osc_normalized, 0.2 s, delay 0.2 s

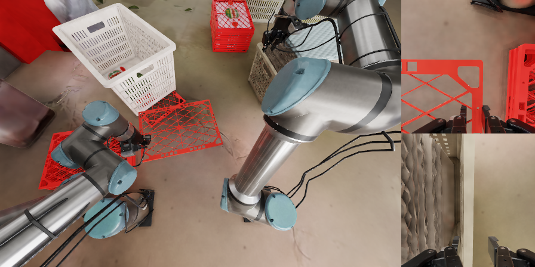R 735 -386 300, 13 3 -99, -21 98 0, 43. L 282 253 115, 1 -3 -100, -21 98 -3, 23. Camera 64 -2 756, 40 -4 -91, -3 -100 3

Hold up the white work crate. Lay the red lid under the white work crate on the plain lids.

[0.000, -0.002, -0.003, 0.000, 0.000, 0.000, 0.03, -0.089, 0.291, -0.002, 0.000, 0.000, 0.000, 1.00]
